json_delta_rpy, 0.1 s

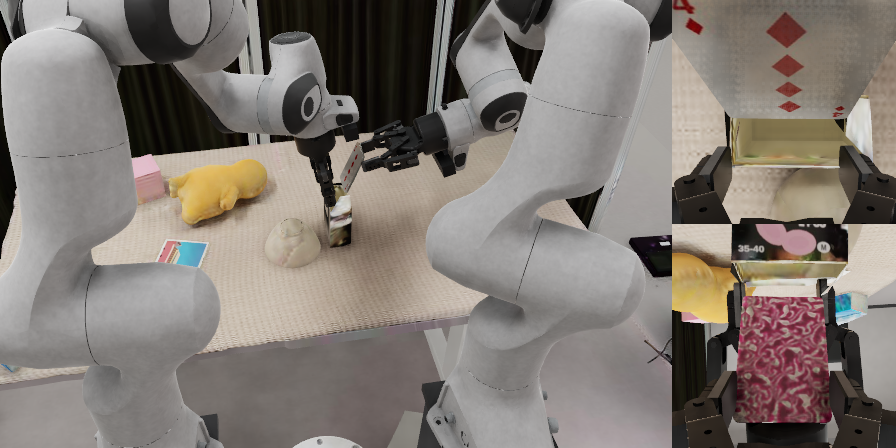R 475 -154 176, -1 96 -28, -100 1 6, 54. L 473 -76 104, -2 -18 -98, -100 0 2, 62. Camera -478 72 870, 74 -13 -66, -17 -99 0

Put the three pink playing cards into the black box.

{"right": {"position": {"x": -0.6, "y": 1.5, "z": -6.7}, "grip": 0.64}}
